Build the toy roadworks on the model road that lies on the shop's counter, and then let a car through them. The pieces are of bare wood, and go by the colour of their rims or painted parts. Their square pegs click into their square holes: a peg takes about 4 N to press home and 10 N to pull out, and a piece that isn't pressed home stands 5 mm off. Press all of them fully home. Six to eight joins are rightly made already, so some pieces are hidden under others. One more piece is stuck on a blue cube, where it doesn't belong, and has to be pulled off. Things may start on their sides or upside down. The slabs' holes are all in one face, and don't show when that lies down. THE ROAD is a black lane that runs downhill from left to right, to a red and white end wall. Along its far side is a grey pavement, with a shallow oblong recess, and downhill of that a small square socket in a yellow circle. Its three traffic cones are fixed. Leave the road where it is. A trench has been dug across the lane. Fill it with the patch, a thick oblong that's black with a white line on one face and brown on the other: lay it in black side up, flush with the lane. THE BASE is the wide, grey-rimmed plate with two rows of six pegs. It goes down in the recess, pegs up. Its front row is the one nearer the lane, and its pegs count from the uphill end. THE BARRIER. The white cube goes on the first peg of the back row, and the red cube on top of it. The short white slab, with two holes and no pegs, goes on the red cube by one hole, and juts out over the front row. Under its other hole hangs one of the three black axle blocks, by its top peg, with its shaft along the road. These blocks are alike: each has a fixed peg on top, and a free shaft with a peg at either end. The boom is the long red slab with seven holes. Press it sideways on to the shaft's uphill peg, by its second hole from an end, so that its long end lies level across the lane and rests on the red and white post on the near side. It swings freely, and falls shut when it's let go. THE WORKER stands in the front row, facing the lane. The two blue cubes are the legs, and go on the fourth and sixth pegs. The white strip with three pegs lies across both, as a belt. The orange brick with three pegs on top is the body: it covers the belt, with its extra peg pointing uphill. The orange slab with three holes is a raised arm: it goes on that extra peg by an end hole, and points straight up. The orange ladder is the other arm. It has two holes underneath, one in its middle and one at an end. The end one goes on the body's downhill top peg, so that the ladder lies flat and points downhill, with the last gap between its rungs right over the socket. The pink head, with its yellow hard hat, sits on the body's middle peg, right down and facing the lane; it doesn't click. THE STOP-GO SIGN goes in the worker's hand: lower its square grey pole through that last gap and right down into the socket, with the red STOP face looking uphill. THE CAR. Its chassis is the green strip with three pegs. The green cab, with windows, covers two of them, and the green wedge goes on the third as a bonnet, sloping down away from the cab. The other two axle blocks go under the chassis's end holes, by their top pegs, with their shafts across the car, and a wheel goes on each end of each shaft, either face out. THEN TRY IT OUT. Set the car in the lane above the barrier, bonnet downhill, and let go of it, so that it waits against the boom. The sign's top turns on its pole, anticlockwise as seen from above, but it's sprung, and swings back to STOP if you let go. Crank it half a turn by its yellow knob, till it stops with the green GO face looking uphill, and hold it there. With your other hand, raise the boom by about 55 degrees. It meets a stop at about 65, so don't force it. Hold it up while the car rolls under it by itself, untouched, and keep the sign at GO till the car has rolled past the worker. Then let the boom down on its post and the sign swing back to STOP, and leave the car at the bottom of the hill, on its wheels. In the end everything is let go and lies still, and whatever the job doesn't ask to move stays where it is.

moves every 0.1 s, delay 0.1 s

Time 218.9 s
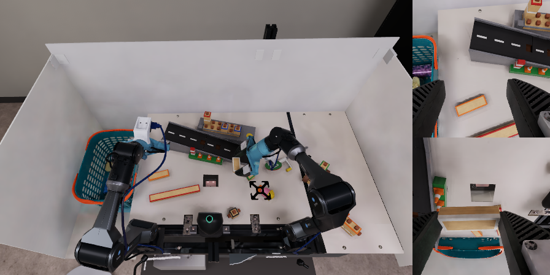C557 R525723357447585502501503400063 L446691367506577564600501490068

R492507465500487499490
R491509459500485499490
R493506470500489500490
R495507470500489500490
R495509466500488500490
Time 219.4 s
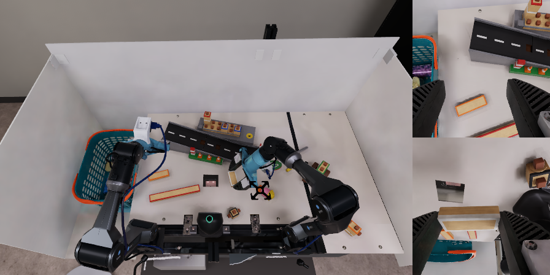C557 R522727344449585491519501402063 L446691367506577564600501490068

R495512460500486500490
R496508472501490500490
R498508476501492501490
R499509478501492501490
R499510477501492501490
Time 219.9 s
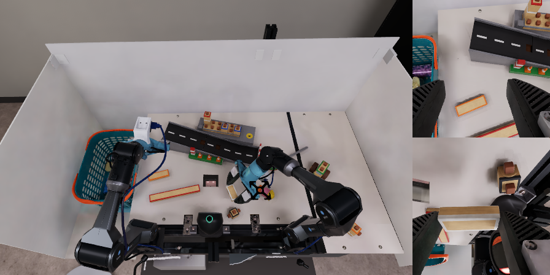C557 R521731330452586481534498406063 L446691367506577564600501490068

R499509479501493501490
R499506485501495501490
R500505489502496501490
R500505493502497501490
R500505494
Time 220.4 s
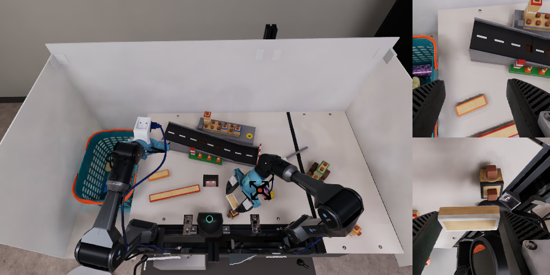C557 R521735323454585476543498410063 L446691367506577564600501490068

R500505495502498500490
R500505495
R500505495501499501490
R501505496501499501490
R500502498
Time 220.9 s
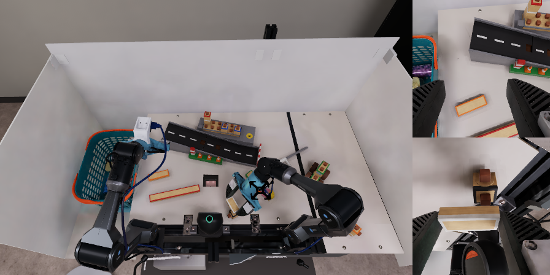C557 R522738320455586475546498411063 L446691367506577564600501490068

hold
hold
hold
R500503500
R500505499
R500507499500500500490
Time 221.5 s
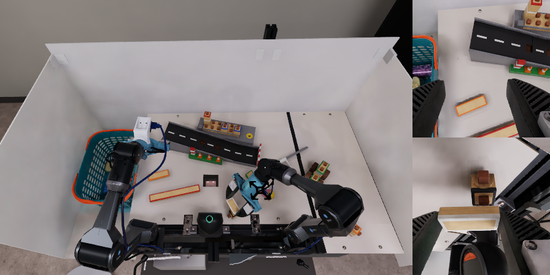C557 R522739320455585475546498411063 L446691367506577564600501490068

R499507500
R499505500
R500504500
R501503500
R501502499
